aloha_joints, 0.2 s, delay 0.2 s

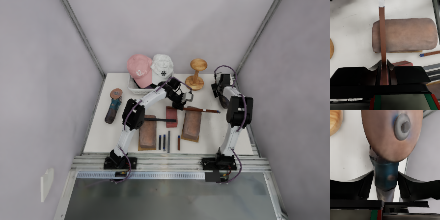R joints -6 119 85 -15 10 -24, 513 -402 62, 63 -24 -74, 11 -92 39, 70. L joints -39 132 116 -49 41 53, 354 -90 98, -15 -71 -68, -98 19 2, 14. Camera -178 15 964, 51 2 -86, 1 -100 -1
[-0.680, 2.309, 2.020, -0.854, 0.713, 0.919, 0.16, -0.111, 2.080, 1.480, -0.255, 0.169, -0.414, 0.81]

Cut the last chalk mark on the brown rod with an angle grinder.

[-0.683, 2.322, 2.018, -0.848, 0.702, 0.929, 0.00, -0.126, 1.973, 1.570, -0.254, 0.159, -0.379, 0.34]
